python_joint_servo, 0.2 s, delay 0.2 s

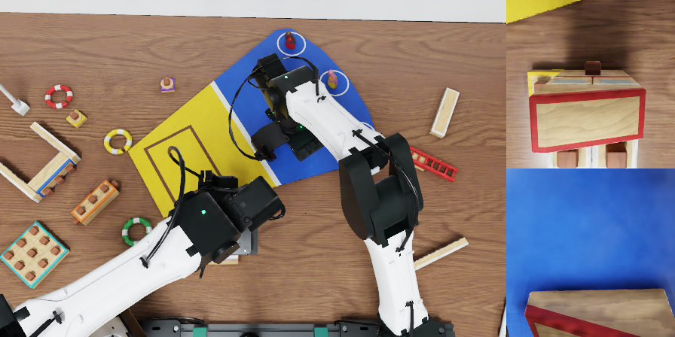R joints 28 135 108 -62 14 -95, 425 -85 27, 13 -23 -96, 85 53 0, 90. L joints -53 78 60 -65 -12 -51, 181 76 138, 24 1 -97, 1 -100 -1, 80. Camera 15 40 893, 36 -3 -93, 0 -100 3
right.servo_j([0.481, 2.350, 1.878, -1.085, 0.249, -1.661])
right.gripper.move(0.090)
left.servo_j([-0.921, 1.356, 1.056, -1.129, -0.203, -0.896])
left.gripper.move(0.080)

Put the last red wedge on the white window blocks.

right.servo_j([0.469, 2.356, 1.868, -1.073, 0.247, -1.656])
right.gripper.move(0.091)
left.gripper.move(0.081)
